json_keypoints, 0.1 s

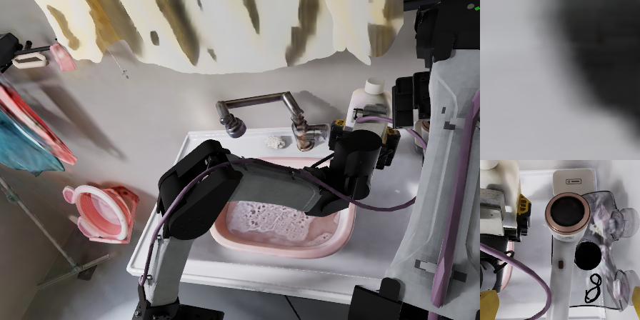R 277 -277 322, 51 -2 -86, 0 -100 2, 94. L 433 -151 139, 98 -7 -17, -11 -97 -20, 80. Camera -122 -194 715, 58 39 -71, 24 -92 -31
{"right": {"points": [215.8, -275.2, 425.3, 276.9, -220.3, 320.7, 276.4, -334.6, 323.0]}, "left": {"points": [314.8, -142.6, 159.4, 427.3, -199.9, 128.6, 438.0, -102.6, 148.8]}}

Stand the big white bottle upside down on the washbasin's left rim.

{"left": {"points": [289.6, -135.7, 204.2, 405.1, -175.1, 184.6, 410.9, -116.5, 190.9]}}
